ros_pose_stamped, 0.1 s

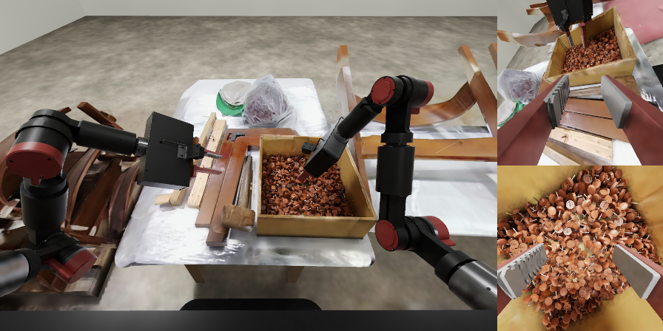R 528 -169 109, 20 27 -94, 84 -54 2, 70. L 455 80 211, 27 -76 -58, -91 0 -42, 32. Base. Head 0 47. Camera 104 -1 580, 68 1 -73, 0 -100 -1
right_pose: {position: {x: 0.5279, y: -0.1693, z: 0.1086}, orientation: {x: -0.865, y: -0.472, z: -0.155, w: 0.073}}
right_gripper: {position: 0.0700}
left_pose: {position: {x: 0.4553, y: 0.0800, z: 0.2109}, orientation: {x: 0.562, y: -0.690, z: 0.430, w: 0.152}}
left_gripper: {position: 0.0323}
base: {forward: 0.0000, left: 0.0000, turn_left: 0.000}
head: {pan: 0.000, tilt: 0.818}

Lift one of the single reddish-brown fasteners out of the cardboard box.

right_pose: {position: {x: 0.5124, y: -0.1628, z: 0.0746}, orientation: {x: -0.854, y: -0.492, z: -0.145, w: 0.085}}
left_pose: {position: {x: 0.4554, y: 0.0800, z: 0.2109}, orientation: {x: 0.563, y: -0.689, z: 0.431, w: 0.151}}
left_gripper: {position: 0.0311}
